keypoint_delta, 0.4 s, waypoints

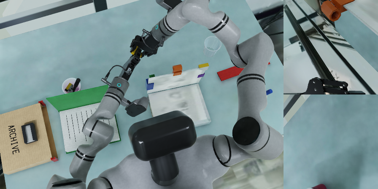R -12 930 516, -49 87 3, 84 48 -26, 36. L -17 937 516, 37 19 91, -49 87 1, 13. Camera 1194, 0 93 36, 100 0 0

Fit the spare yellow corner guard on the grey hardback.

R500500500488493504513507496 L500500500505487500492510500
